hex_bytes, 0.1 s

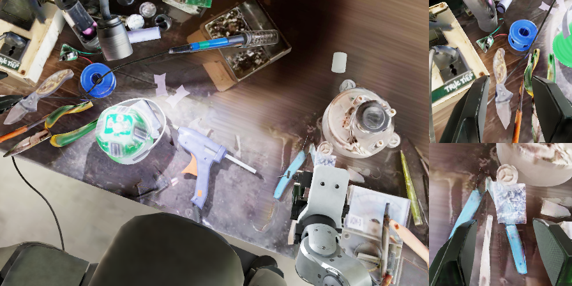R 165 979 86, 14 73 67, 98 0 -20, 47. L -305 901 220, 62 68 39, 57 -6 -82, 37. Camera 1017, 0 99 15, 100 0 0

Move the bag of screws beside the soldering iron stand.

81280C81A80080080069B8008008008008008008E0
